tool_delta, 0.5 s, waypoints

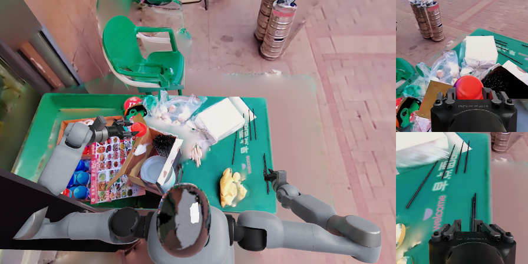R 377 1343 439, -6 75 66, 100 1 8, 26. L -324 1046 560, 56 68 48, 60 7 -80, 52. Camera 1417, -1 89 46, 100 1 0

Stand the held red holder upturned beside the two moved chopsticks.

R584387442547515462527 L599633575465474525459
